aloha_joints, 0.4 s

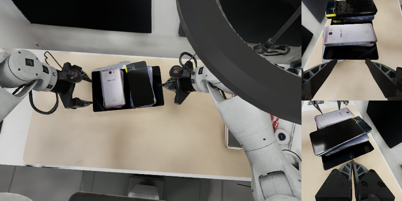R joints -68 -61 58 -95 -13 36 70, 414 -28 72, 11 60 -79, 98 -19 -1, 0. L joints 81 -26 -63 -102 -12 25 -61, 361 225 76, 13 -49 -86, -97 -25 -1, 82. Camera 127 -13 836, 28 3 -96, 12 -99 0
[1.410, -0.454, -1.101, -1.777, -0.208, 0.431, -1.059, 1.00, -1.194, -1.058, 1.019, -1.650, -0.233, 0.623, 1.214, 0.00]

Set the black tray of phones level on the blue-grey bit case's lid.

[1.413, -0.464, -1.131, -1.764, -0.250, 0.427, -1.054, 1.00, -1.093, -1.140, 0.959, -1.538, -0.219, 0.564, 1.253, 0.03]
